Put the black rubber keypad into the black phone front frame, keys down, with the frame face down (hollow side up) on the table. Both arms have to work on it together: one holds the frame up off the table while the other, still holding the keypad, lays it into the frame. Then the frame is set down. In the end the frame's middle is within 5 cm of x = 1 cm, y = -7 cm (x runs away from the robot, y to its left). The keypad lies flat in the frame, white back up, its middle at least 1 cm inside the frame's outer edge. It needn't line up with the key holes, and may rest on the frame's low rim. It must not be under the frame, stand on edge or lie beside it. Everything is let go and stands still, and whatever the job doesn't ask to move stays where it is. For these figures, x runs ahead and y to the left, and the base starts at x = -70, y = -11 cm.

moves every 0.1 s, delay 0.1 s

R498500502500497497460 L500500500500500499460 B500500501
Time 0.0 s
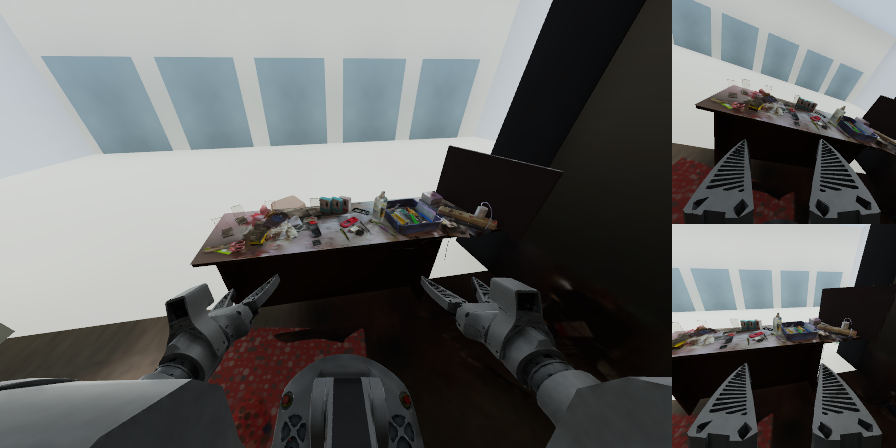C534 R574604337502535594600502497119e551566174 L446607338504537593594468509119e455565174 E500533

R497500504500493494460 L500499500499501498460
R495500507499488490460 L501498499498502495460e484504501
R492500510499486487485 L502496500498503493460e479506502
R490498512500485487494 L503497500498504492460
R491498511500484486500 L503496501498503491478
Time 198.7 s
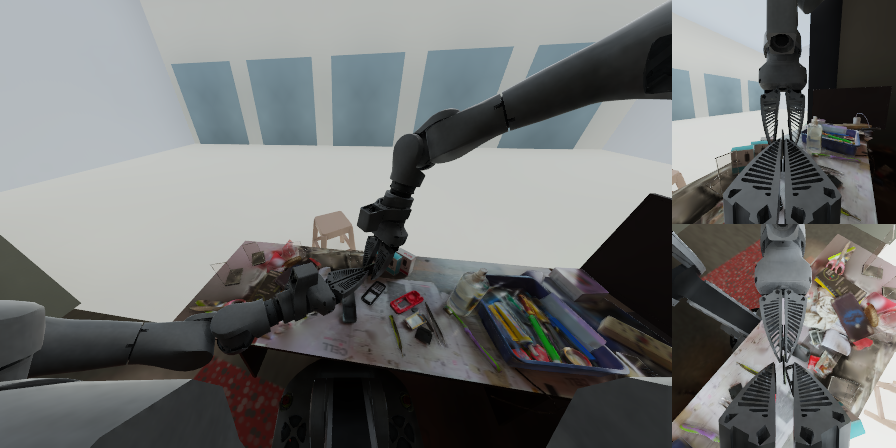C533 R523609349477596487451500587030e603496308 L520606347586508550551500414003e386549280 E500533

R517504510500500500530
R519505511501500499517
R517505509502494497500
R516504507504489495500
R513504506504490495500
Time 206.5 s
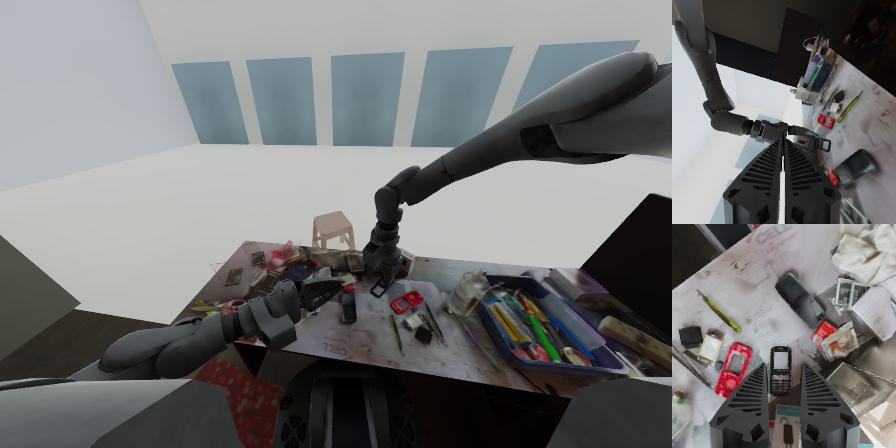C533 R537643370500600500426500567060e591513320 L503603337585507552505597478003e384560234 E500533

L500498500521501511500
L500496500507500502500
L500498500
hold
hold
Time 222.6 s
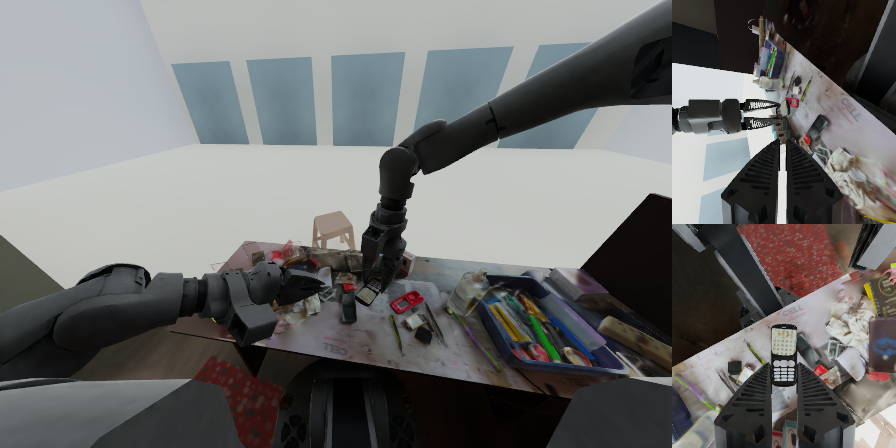C533 R527616343494599491417500556045e600496310 L489597330569550552460587471010e388559214 E500533

R502511489502483499500 L501498500
R502511491502483499500 L502498499
R503513491501483498500 L502499499
R504514492501483498500
R504515494502483499500
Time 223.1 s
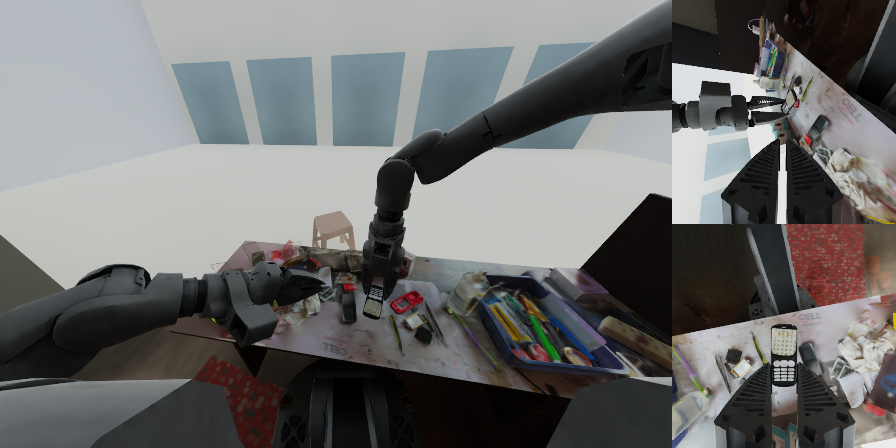C533 R527620338498600493404499528045e599498312 L489597330569550552460587471010e388559213 E500533

R503515494502483499500
R503515494501483499500
R503515495501483499500e499511505
R503515497502484499500e500512504
R501515497502484500500
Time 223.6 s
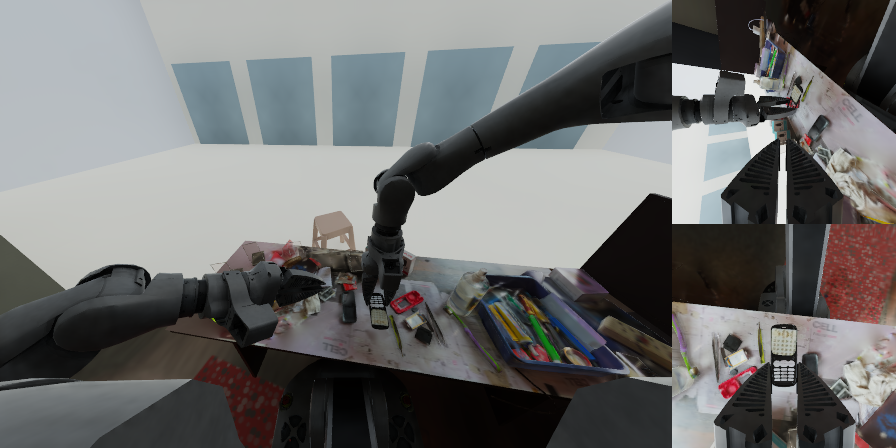C533 R528626337500600496400500502045e598500313 L489597330569549552460587471010e388559213 E500533

R501515497502483500500
R501515497502483500500
R501520497501484500500
R502526498501485500500
R503530499501492499500
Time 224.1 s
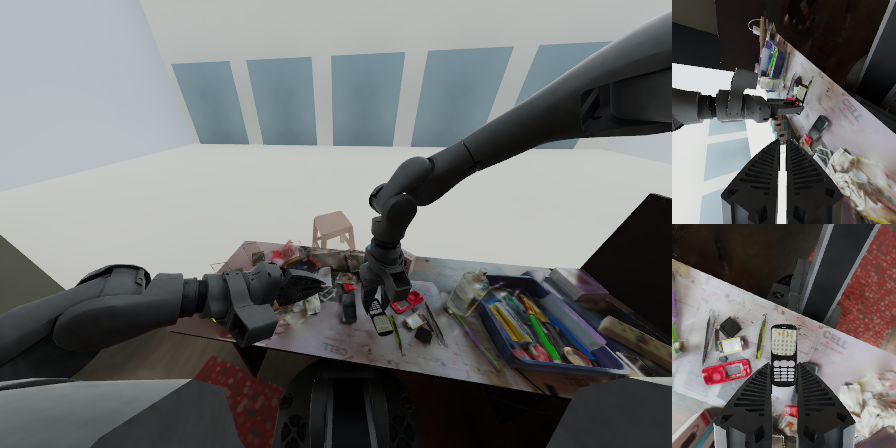C533 R527634336499600501404499473045e596505315 L489597330569549552460587471010e388559213 E500533

R503529497
R502525500e500521504
R502521501e501519503
R501516501
R501513502
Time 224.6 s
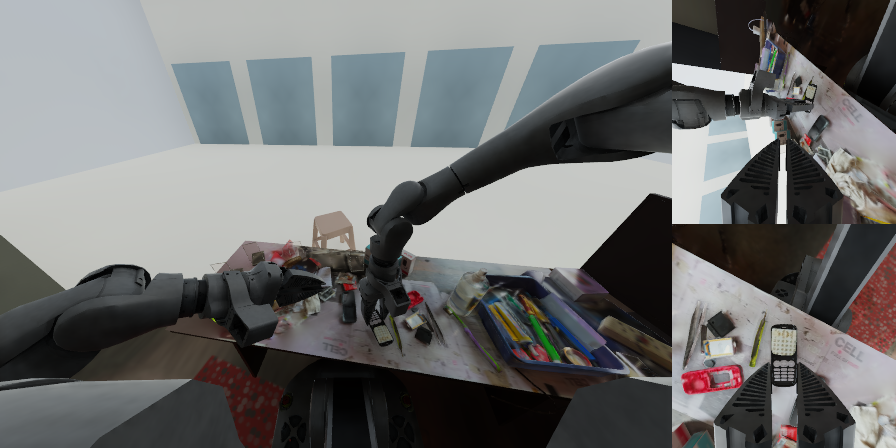C533 R527646335500600500405500469045e595513318 L489597330569549552460587471010e388559213 E500533

R501511502
R502510502
R502509502
R502509502
R503509502
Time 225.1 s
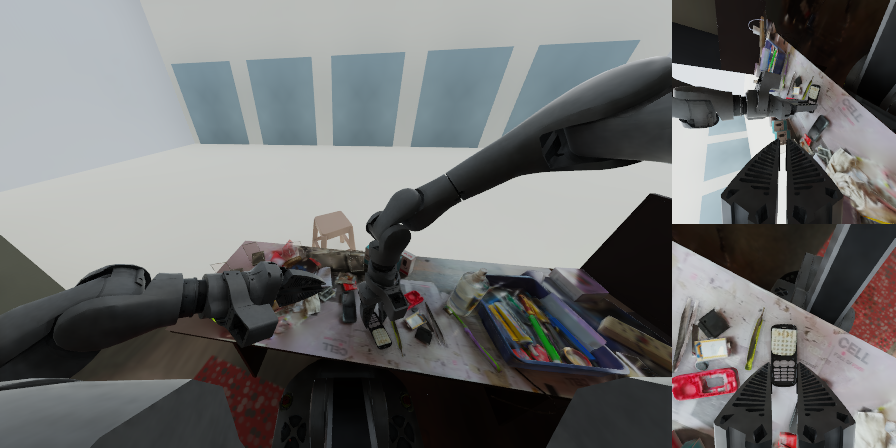C533 R527649335499600500405500469045e595516318 L489597330569549552460587471010e388559213 E500533

R503509502
R503507502
R503504502
R502503502
R502503503
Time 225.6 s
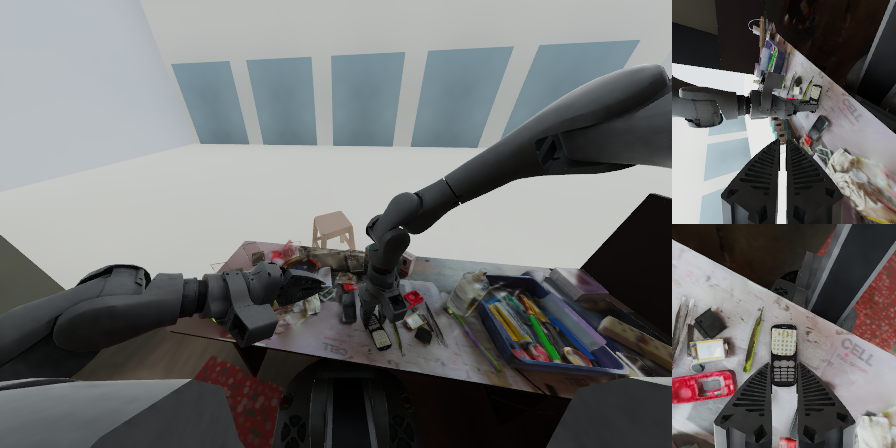C533 R527651335500600500405500469045e594517319 L489597330569549552460587471010e388559213 E500533

R502503503
R503503502
R502502501
hold
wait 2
R500500500500499500515
